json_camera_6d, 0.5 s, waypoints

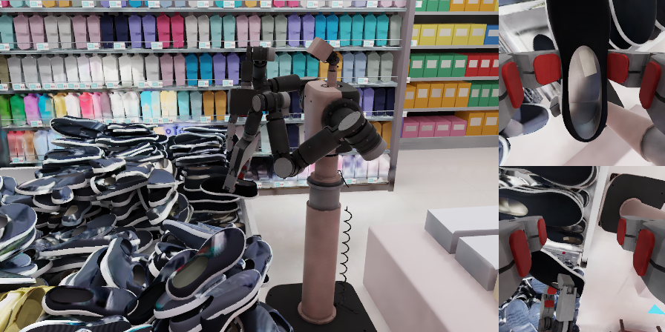R -31 -76 1949, -6 98 17, 97 2 26, 106. L -63 82 1770, -23 72 66, 46 -52 72, 23. Camera 1015, 0 -94 -34
{"right": {"position": [-0.031, -0.076, 1.949], "rotation": [-0.249, -0.185, 0.951, 0.967, 0.017, 0.256], "gripper": 0.106}, "left": {"position": [-0.063, 0.082, 1.770], "rotation": [-0.856, -0.471, 0.213, 0.463, -0.517, 0.720], "gripper": 0.023}}

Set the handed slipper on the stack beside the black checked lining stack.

{"right": {"position": [-0.031, -0.076, 1.949], "rotation": [-0.249, -0.185, 0.951, 0.967, 0.017, 0.256], "gripper": 0.106}, "left": {"position": [-0.051, 0.060, 1.785], "rotation": [-0.729, -0.575, 0.372, 0.656, -0.430, 0.620], "gripper": 0.002}}
